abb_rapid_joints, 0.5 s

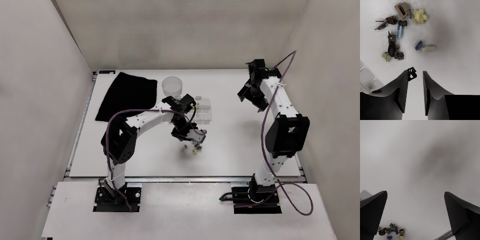R joints 2 106 100 -68 17 44, 388 -316 166, 29 -29 -91, -70 -71 1, 86. L joints -44 111 89 -61 23 75, 253 8 84, -17 -37 -91, -86 51 -5, 23. Camera -183 23 954, 52 1 -85, 0 -100 -1
T_ROB_R: MoveAbsJ [2.5,105.9,100.3,-68.1,17.4,44.1], vmax, fine, tool0;
T_ROB_R: g_MoveTo 85.7;
T_ROB_L: MoveAbsJ [-43.8,110.7,89.2,-60.6,23.0,75.4], vmax, fine, tool0;
T_ROB_L: g_MoveTo 22.5;

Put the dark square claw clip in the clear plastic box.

T_ROB_L: MoveAbsJ [-39.9,113.7,102.9,-61.5,16.9,60.9], vmax, fine, tool0;
T_ROB_L: g_MoveTo 15.9;
